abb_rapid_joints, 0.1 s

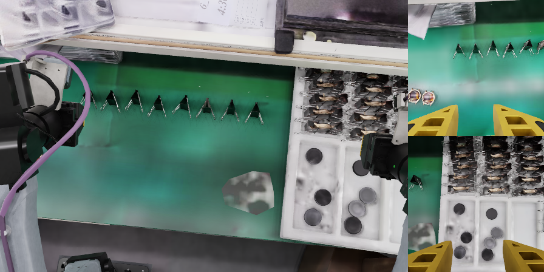R joints -14 76 99 -83 -6 -12, 274 -278 314, 51 -1 -86, 0 -100 1, 38. L joints 13 77 99 -82 8 13, 282 272 313, 52 -3 -85, -4 -100 1, 25. Camera 57 10 1046, 27 3 -96, 10 -100 0
T_ROB_R: MoveAbsJ [-13.6,76.4,99.3,-83.2,-6.3,-12.2], vmax, fine, tool0;
T_ROB_R: g_MoveTo 38.4;
T_ROB_L: MoveAbsJ [13.2,77.0,98.8,-81.6,8.2,12.9], vmax, fine, tool0;
T_ROB_L: g_MoveTo 25.3;

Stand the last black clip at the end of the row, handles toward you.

T_ROB_L: MoveAbsJ [12.5,76.7,98.8,-83.3,5.9,11.7], vmax, fine, tool0;
T_ROB_L: g_MoveTo 26.4;
